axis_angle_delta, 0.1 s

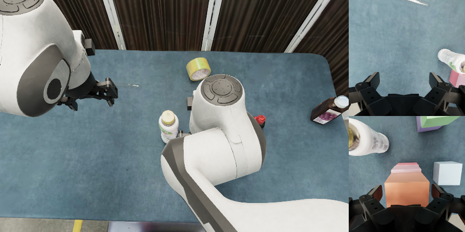R 394 -100 197, -1 0 -100, 5 -100 0, 85. L 468 193 306, -1 0 -100, 16 -99 0, 85. Camera 206 -26 869, 38 1 -92, 2 -100 0

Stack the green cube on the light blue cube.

right position: 2.7 -0.9 4.3; rotation: -0.25 0.94 0.23 1.0; gripper: 8.5
left position: 0.0 0.0 0.0
